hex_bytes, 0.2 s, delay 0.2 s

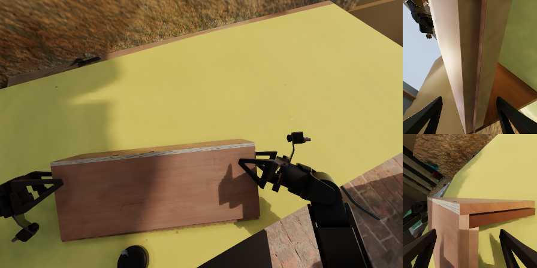R 120 433 174, -86 19 48, 45 73 52, 80. L -337 428 118, 86 22 45, -44 78 45, 69. Base. Camera 520, 0 87 50, 100 0 0

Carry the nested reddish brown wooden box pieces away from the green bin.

7F07E781F8067FF80B9848047EC819806803809B6E800800800
